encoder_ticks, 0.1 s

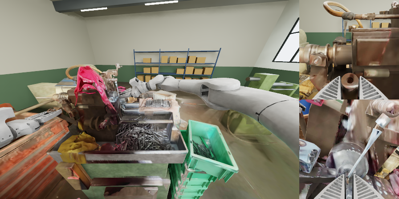R joints 42 -13 -100 -54 63 6 39, 680 260 85, 18 91 -38, 91 -1 42, 12. L joints 103 32 -69 -125 -61 25 -22, 461 577 77, 99 0 -15, 0 -100 -1, 29. Base. Camera 57 24 359, 89 1 -45, 1 -100 0
2526,1900,907,1431,2762,2119,2497,12,3223,2410,1266,621,1357,2334,1798,29,0,0,2048

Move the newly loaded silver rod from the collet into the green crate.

2522,1908,907,1446,2761,2123,2502,13,3223,2410,1266,621,1357,2334,1798,0,0,0,2048
